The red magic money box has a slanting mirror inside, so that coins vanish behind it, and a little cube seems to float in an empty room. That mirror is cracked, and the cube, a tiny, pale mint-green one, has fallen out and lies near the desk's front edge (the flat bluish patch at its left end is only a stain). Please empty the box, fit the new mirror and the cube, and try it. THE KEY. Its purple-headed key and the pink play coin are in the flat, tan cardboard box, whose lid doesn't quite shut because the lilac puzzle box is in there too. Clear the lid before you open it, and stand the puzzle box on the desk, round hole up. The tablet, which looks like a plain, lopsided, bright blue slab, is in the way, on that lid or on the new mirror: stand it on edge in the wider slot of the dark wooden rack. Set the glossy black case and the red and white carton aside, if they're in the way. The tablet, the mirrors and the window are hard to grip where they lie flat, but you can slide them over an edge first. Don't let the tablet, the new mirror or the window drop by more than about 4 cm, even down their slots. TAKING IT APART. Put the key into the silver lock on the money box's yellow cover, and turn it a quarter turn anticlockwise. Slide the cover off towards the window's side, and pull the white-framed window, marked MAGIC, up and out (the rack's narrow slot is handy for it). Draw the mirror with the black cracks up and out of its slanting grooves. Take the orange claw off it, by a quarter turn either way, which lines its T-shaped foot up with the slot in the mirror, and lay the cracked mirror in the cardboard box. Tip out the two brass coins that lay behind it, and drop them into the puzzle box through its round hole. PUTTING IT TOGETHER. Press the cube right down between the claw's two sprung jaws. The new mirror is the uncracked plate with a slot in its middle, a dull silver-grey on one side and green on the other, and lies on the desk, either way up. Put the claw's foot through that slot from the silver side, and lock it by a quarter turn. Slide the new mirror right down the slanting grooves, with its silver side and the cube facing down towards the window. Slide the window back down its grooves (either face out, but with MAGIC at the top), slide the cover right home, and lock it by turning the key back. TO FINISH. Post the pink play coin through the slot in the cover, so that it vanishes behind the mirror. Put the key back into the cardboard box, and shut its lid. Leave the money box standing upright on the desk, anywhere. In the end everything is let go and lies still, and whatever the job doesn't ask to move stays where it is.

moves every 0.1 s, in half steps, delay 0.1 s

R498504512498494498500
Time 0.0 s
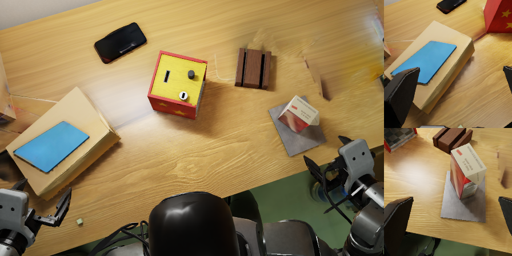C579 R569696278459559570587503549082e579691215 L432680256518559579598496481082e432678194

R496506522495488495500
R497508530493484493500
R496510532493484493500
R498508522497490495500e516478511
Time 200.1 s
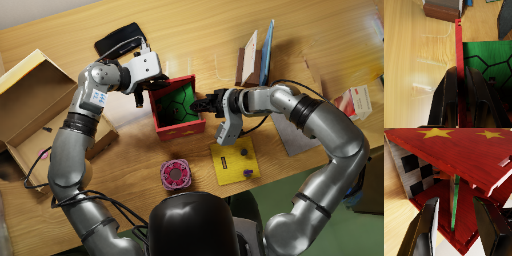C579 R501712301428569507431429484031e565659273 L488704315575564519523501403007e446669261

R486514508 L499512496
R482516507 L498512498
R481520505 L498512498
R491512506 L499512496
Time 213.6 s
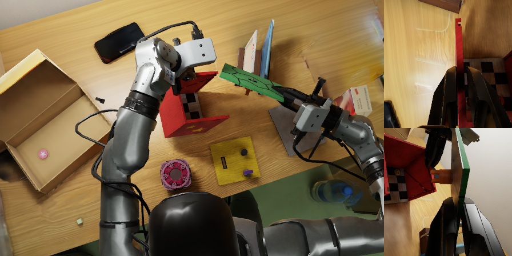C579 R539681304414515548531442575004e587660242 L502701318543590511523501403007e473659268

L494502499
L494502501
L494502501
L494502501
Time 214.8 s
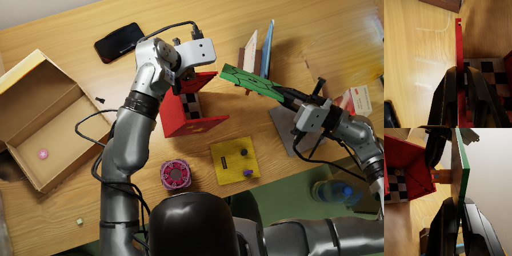C579 R539681304414515548531442575004e587660242 L502701318543590511523501403007e473659268

L494502499
L494502501
L494502501
L494502501
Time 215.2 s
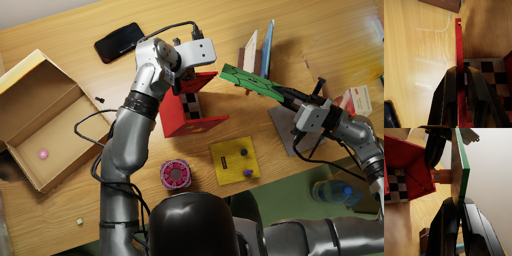C579 R539681304414515548531442575004e587660242 L502701318543590511523501403007e473659268

L494502501
L494502499
L494502499
L494502499
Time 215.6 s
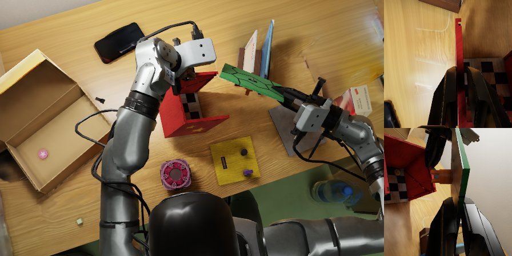C579 R539681304414515548531442575004e587660242 L502701318543590511523501403007e473659268

L494502501
L494502501
L497502493499500508493
L501502484498500514493
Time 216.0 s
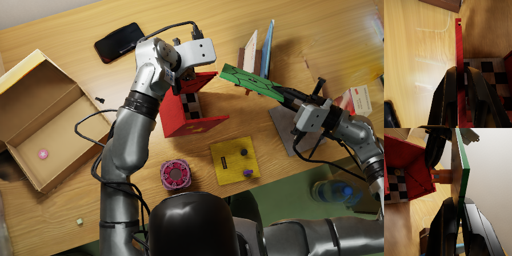C579 R539681304414515548531442575004e587660242 L502701318542590511523501403007e473659268

L499502486498500514493
L499504486496500513493
L500504488496500513493
L502504486495500515493
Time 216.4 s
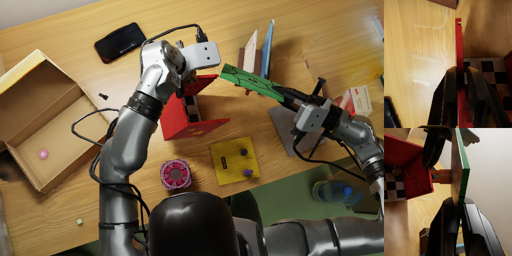C579 R539681304414515548531442575004e587660242 L503701316537592511524502403007e473658268

L500504490496502511493
L500504490496502511493
L499504492496500513493
L502504490495500515493
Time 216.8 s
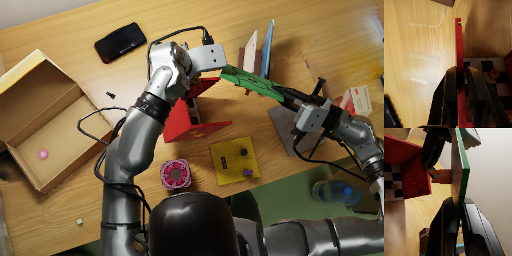C579 R539681304414515548531442575004e587660242 L504701315532594510523502403007e476657268

L499504492495498515493
L495504493498500512493
L492504497499500508493
R502496502 L492504497
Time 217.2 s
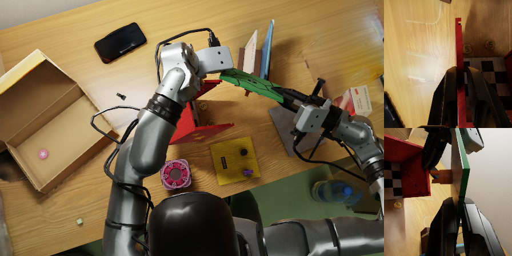C579 R539682304413516547531443576004e587660242 L505702314527596508524502403007e480658267

R502496502 L494502501
R500496502 L494502499
R500496502 L494502499
R500496502 L494502499
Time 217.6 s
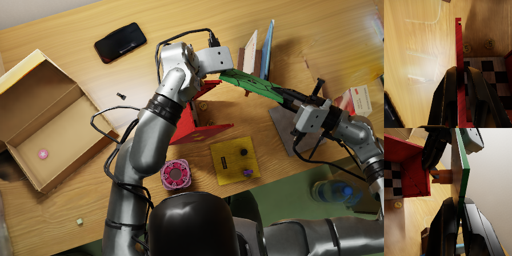C579 R539682304413516547531443576004e587660242 L505702314526596508524502403007e480658267

R502496502 L494502499
R502496502 L494502499
R500496502 L494502499
R500496502 L494502501
R500496502 L494502499
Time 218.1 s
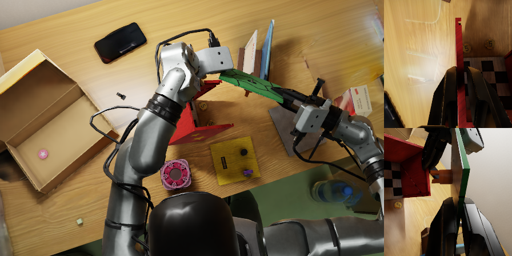C579 R539682304413516547531443576004e587660242 L505702314526596508524502403007e480658267

R502496502 L494502499
R502496502 L494502499
R500496502 L494502501
R500496502 L494502499
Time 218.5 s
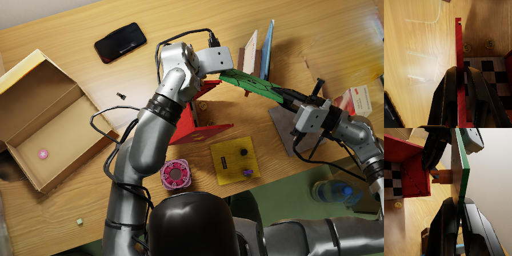C579 R539682304413516547531443576004e587660242 L505702314526596508524502403007e480658267

R500496502 L494502499
R502496502 L494504499
R502496502 L494502501
R500496502 L494502501
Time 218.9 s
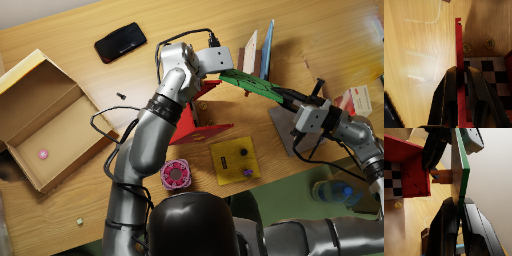C579 R539682304413516547531443576004e587659242 L505702314526596508524502403007e480658267

R500496502 L494502499
R500496502 L494502499
R502496502 L494502499
R502496502 L494502501
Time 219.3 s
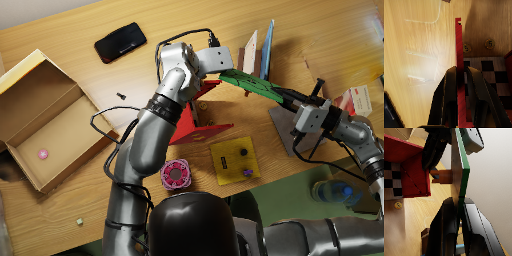C579 R539682304413516547531443576004e587659242 L505702314526596508524502403007e480658267

R500496502 L494502499
R500496502 L494502499
L494502499
R502496502 L494502501
R502496502 L494502499
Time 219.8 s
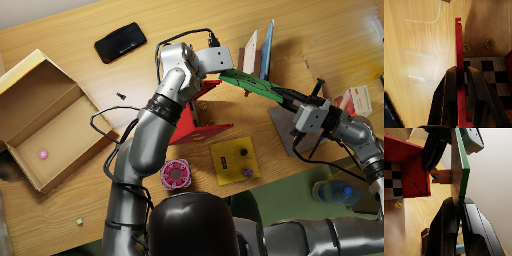C579 R539682304413516547531443576004e587659242 L505702314526596508524502403007e479657267

L478502496502502488493
L463500491507504475493
L460502483508506465493
R499504496 L471504481511508463493
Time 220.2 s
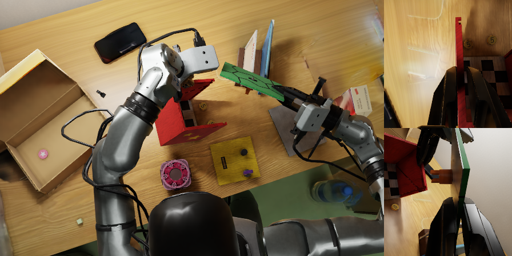C579 R539681304414514548533443575004e587659242 L499701313536593510525501403007e467657267

R498504498 L468508484509506461493
R498504498 L470510488509506461493
R498506498 L470512488509506461493
R501508496 L470514488511506461493
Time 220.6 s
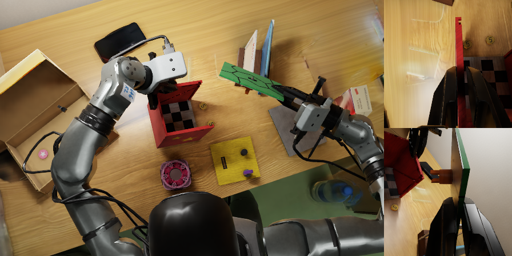C579 R539680304413514548532442575004e587659242 L491702311557581515525500403007e449661263

R501508496 L472516489511504463493
R501506496 L477516492510504465493
R498504498 L491510494508504479493
R498506498 L500506498504504491493
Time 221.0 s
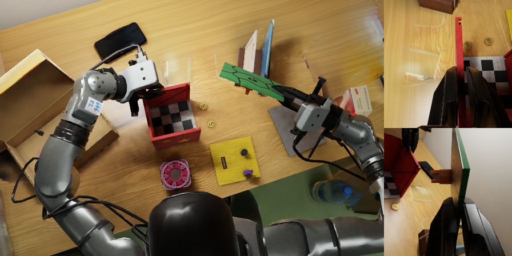C579 R539681304413514548532442575004e587659242 L484704310573565519524501403007e440668257

R500506498 L505504497500502498519
R500506498 L503504496498502498519
R500506498 L503502496500502498514
R498506498
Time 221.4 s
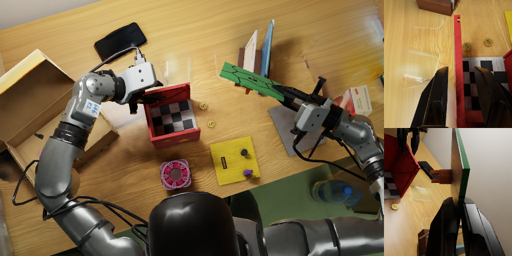C579 R539680304413514548532442575004e587659242 L485705310574565518523500403024e440669257

R498506498 L502496500
R499506496 L500496500
R499506496 L500496500
R499506496 L496468499
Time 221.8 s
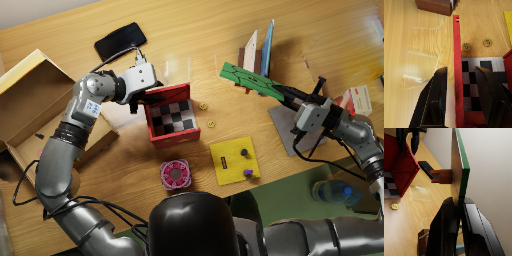C579 R539681304414515548532442575004e587659242 L485706309574565518523500403025e440668256

R498504498 L488440498
R498504498 L467438480
R498504498 L453450465
R498504498 L460466464
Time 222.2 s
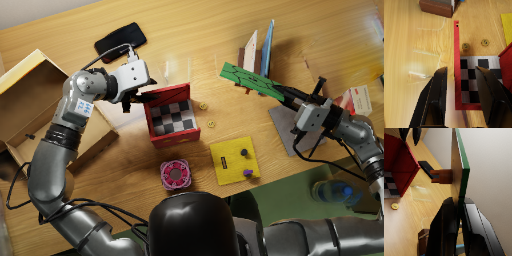C579 R539681304414515548532442575004e587659242 L478698307573566519525501403025e437665253

R498504498 L464468463
R500506498 L464468465503504496505
R499506496 L461470467
R499506496 L481480478
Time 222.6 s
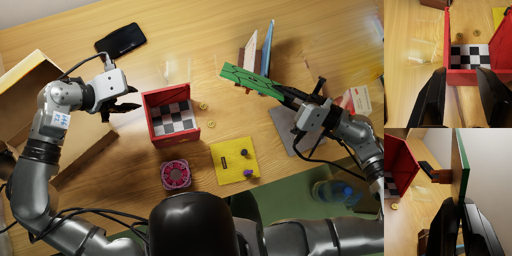C579 R539680304413514548532442575004e587659242 L470694301573565519525500403029e432663247

R499506496 L485482481
R500502498 L483482483
L479482482
R500504498 L484484485
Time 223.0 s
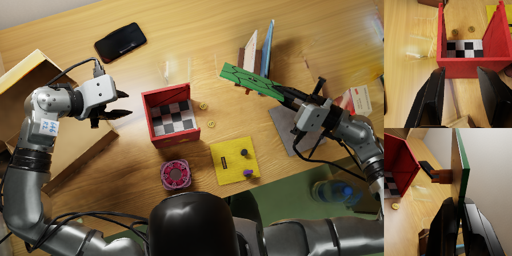C579 R539681304414515548532442575004e587659242 L467693298573565519524500403029e431662244

R498504498 L488486488
R498504498 L492488490
R498504498 L492488490
R500504498 L492488490
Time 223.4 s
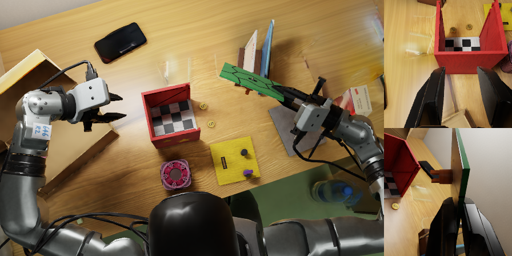C579 R539681304414515548532442575004e587659242 L464691297574565519524500403029e430661242

R500504498 L493488493
R498504498 L493490493
R498504498 L495490495
R498504498 L499492496
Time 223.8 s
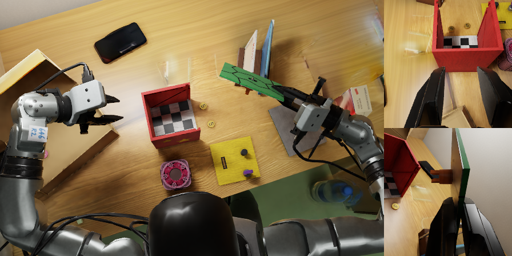C579 R539681304414515548532442575004e587659242 L463691295574565518524500403029e429661241

R500504498 L500492498
R500504498 L500492498
R498504498 L500494498
R498504498 L500494498
R498504498 L502494500
R500504498 L502492500
R500504498 L502492498
R498504498 L502494498
R498504498 L502494498
R498504498 L502492500
R500504498 L502492500
R500504498 L500492500
R498504498 L502494498
R498504498 L502494498
R498504498 L502492500
R500504498 L502492500
R500504498 L502494500
R498504498 L502494500
R498504498 L502492498
R500504498 L502494498
L502494498
L502492500
L502492500
L502494498
L502494500
L502494498
L502494498e500500498
L505498495500504498500e498502498
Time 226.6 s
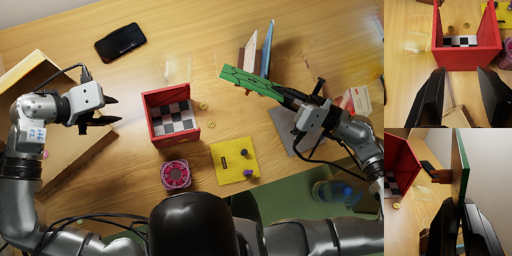C579 R539681304413515548531443576004e587660242 L463691295574565518524500403029e429661240

L508504491e498508498
L510512488498506500500e498512498
L513518486498508500500e498516498
L513520482496510499500e496520497
L516524478496510499500e497524495
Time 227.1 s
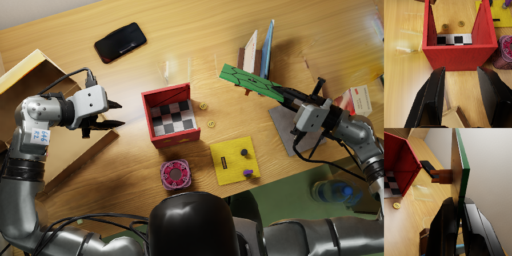C579 R539681304413515548531443576004e587660242 L464694292575565514521497402029e429664240

L517524475496510499500e495526493
L515524472498510500500e496528489
L513526470498512500500e494532487
L514524468500510500500e495532483
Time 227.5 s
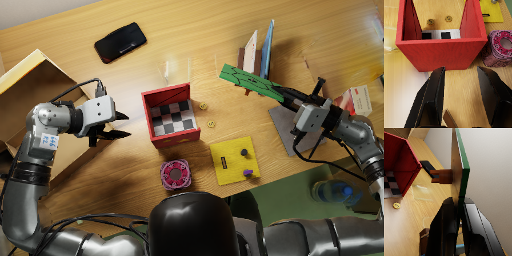C579 R539681304413515548531443576004e587660242 L467702286576565505515490402029e428670238

L510524467500508500500e496534479
L506524467502506500500e495534473
L502522466504506501500e495534471
L498520465506504503500e496532465
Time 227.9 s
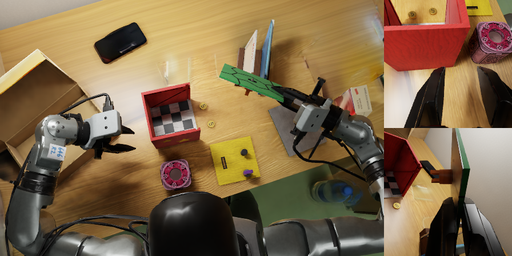C579 R539681304413515548531443576004e587660242 L468709279576565500512486402029e427676234

L494518466505500505500e497530461
L488518465505498509500e498526457
L482518466506494511500e498524453
L476518465508492514500e501520449
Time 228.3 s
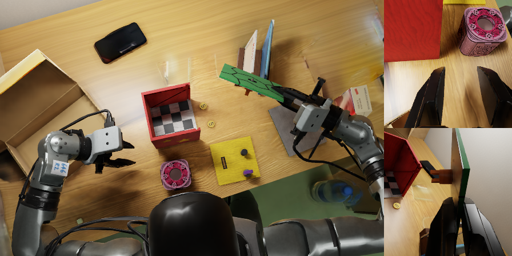C579 R539681304413515548531443576004e587660242 L467714273575566500514485402029e427682227

L470514464507490518500e502514445
L466512465507490519500e504508446
L462510465506488523500e504504446
L456510462506488525500e506500444
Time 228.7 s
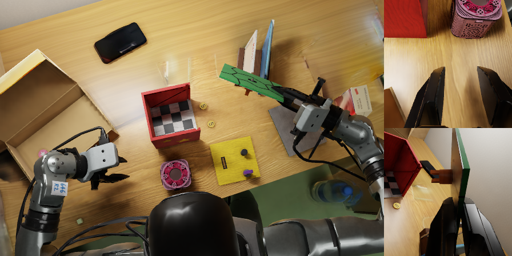C579 R539681304413515548531443576004e587660242 L462719265569572506522486404029e427685217

L454508461503488529500e506494444
L450504461503488531500e507488446
L450502461500488533500e507484448
L449498458500488533500e509482451
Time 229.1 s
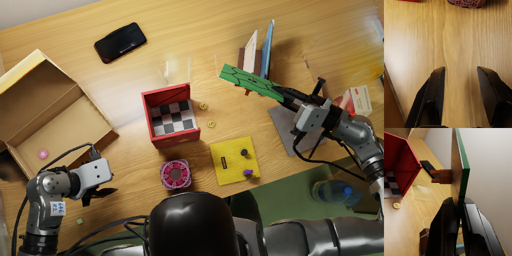C579 R539681304413515548531443576004e587660242 L455721257556582511533489406029e429684207

L450496461500490535500e510478455
L450494461498490534500e510476457
L454490463498492534500e509474463
L458488464496494532500e510474467
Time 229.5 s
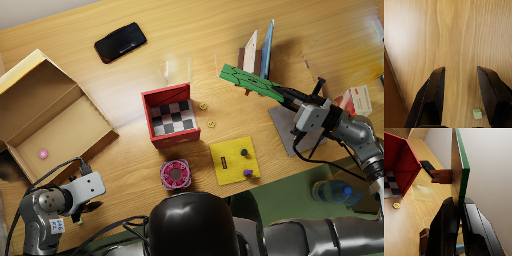C579 R539681304413515548531443576004e587660242 L445721249537592513543495410029e431680199

L461488467497496530500e509474473
L464488471495496526500e508476477
L470488474496498524500e507478481
L478490478495500519500e505480485
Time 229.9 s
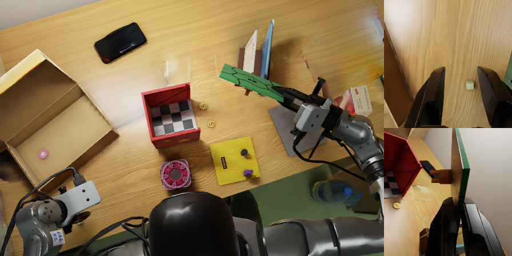C579 R539681304413515548531443576004e587660242 L440720245524596512547500412029e432677194

L483492481495500515500e504484489
L488496486496500509500e503490492
L494498491497502506500e501494496
L497500493
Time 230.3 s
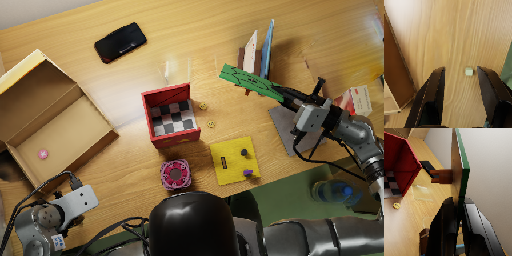C579 R539681304413515548531443576004e587660242 L437718243517598512548502412029e433675193

L499502492
L499502492
L499502492
L499502492
L499502492
L501500496
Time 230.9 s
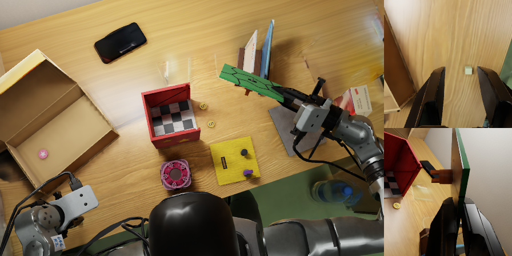C579 R539681304413515548531443576004e587660242 L437719242516598511548502412029e433674192

hold
hold
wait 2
L492518490495500507500
L485534483494500513500
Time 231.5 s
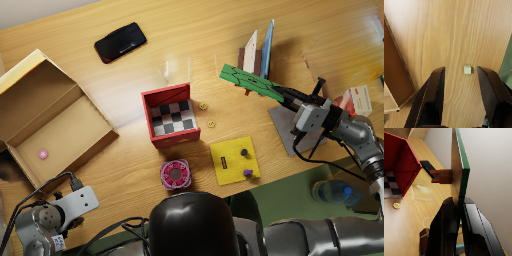C579 R539681304413515548531443576004e587660242 L437719242515598510547501412029e433674192

L485540481491500515500
L492528488496500509500e498474500
L494522489497500508500e496470501
L495520491497500506500
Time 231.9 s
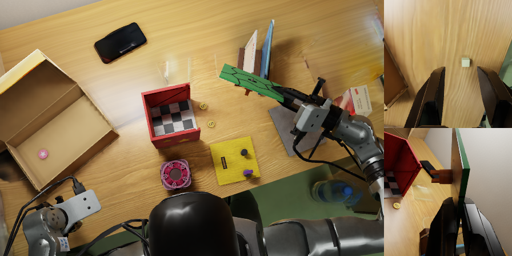C579 R539681304413515548531443576004e587660242 L434724238507600504547501412029e433671192

L494516497499500506500
L497518491497500506500
L495516491497500506500
L497514491
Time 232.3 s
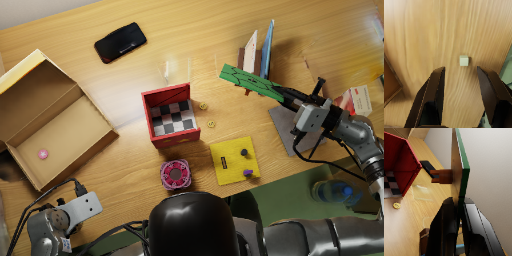C579 R539681304413515548531443576004e587660242 L433727237503600503547501412029e432669193

L497512491497500504500
L495514491497500504500
L497512491497498504500
L499508496
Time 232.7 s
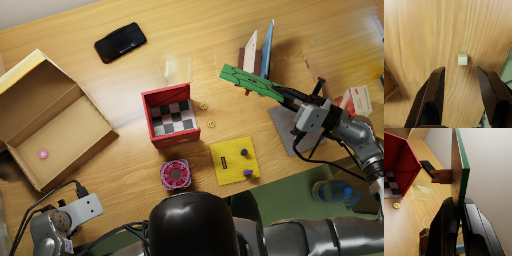C579 R539681304413515548531443576004e587660242 L432729236501600502546502411029e432669193

L499506496
L500504498
hold
hold
